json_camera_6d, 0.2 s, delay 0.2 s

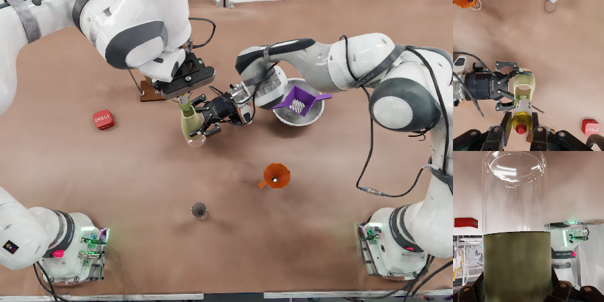R -131 -84 1005, -89 45 9, 41 86 -31, 69. L -119 -160 789, -2 33 94, -90 41 -16, 25. Camera 1055, -1 -33 -94
{"right": {"position": [-0.131, -0.084, 1.005], "rotation": [0.216, 0.235, 0.948, 0.407, 0.861, -0.306], "gripper": 0.069}, "left": {"position": [-0.119, -0.160, 0.789], "rotation": [0.443, 0.849, -0.287, -0.896, 0.413, -0.162], "gripper": 0.025}}

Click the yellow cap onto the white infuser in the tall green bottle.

{"right": {"position": [-0.131, -0.084, 1.005], "rotation": [0.217, 0.235, 0.948, 0.406, 0.861, -0.306], "gripper": 0.028}, "left": {"position": [-0.120, -0.153, 0.807], "rotation": [0.403, 0.861, -0.311, -0.915, 0.381, -0.130], "gripper": 0.000}}
